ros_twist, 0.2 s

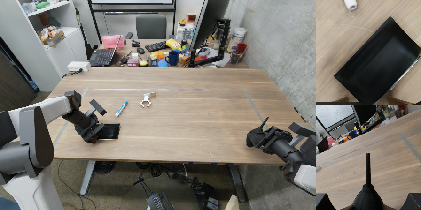R 366 -378 90, 95 15 -28, 2 -91 -42, 40. L 399 349 14, 21 -21 -95, -70 -72 0, 74. Camera 27 13 633, 69 2 -72, 2 -100 0

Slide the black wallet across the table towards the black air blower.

right_twist: {linear: {x: 0.000, y: 0.000, z: 0.000}, angular: {x: 0.00, y: 0.00, z: 0.00}}
right_gripper: {position: 0.015}
left_twist: {linear: {x: 0.045, y: -0.036, z: 0.021}, angular: {x: 0.04, y: -0.03, z: -0.03}}
left_gripper: {position: 0.074}
